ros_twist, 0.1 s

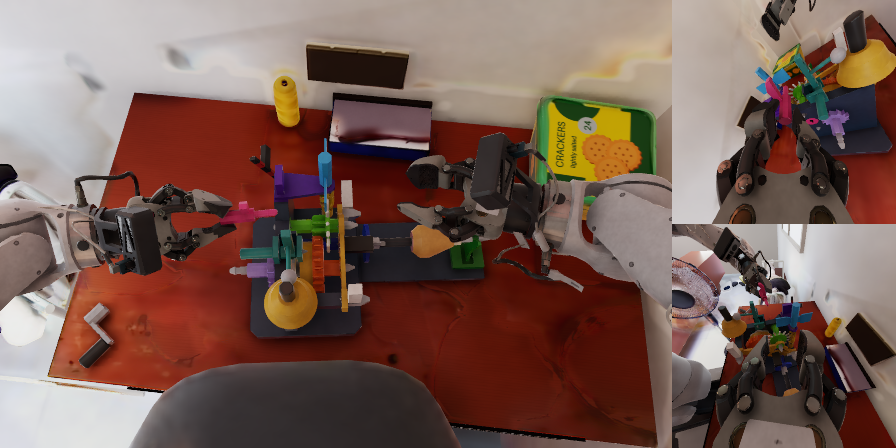R 426 -112 304, 26 95 -17, 96 -26 3, 40. L 413 117 252, 22 -97 -14, -78 -8 -62, 16. Camera 167 -24 852, 37 0 -93, 0 -100 0

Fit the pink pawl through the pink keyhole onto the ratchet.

right_twist: {linear: {x: 0.006, y: -0.014, z: 0.000}, angular: {x: -0.01, y: 0.01, z: -0.07}}
right_gripper: {position: 0.042}
left_twist: {linear: {x: 0.006, y: 0.036, z: -0.072}, angular: {x: 0.00, y: 0.14, z: 0.01}}
left_gripper: {position: 0.000}
